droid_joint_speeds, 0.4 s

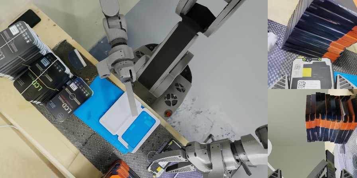R joints -26 -52 -108 -100 152 7 37, 307 69 142, 58 81 0, 0 0 -100, 87. L joints 79 40 -6 -102 -87 58 21, 376 265 88, 70 -36 -62, -1 -87 49, 70. Base. Camera 318 76 702, -13 -11 -99, -66 75 0

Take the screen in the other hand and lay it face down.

[0.01, -0.09, -0.02, -0.05, -0.02, -0.03, 0.02, 0.27, -0.08, 0.06, 0.30, -0.24, 0.34, 0.01, 0.39, 0.46, 0.000, 0.000, 0.000]
